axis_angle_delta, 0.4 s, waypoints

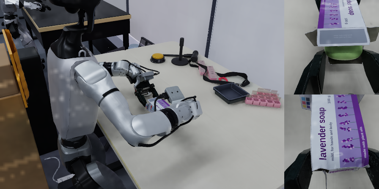R 249 -154 65, 5 77 -64, 100 -8 -2, 58. L 248 -56 59, -4 -91 -41, -100 4 2, 46. Camera -193 -736 612, 43 73 -53, 86 -50 0

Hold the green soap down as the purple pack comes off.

right position: -0.1 -4.4 0.0; rotation: -0.52 -0.15 -0.84 1.0; gripper: 1.8
left position: 0.3 5.3 0.2; rotation: 0.37 0.62 0.70 0.6; gripper: 0.1
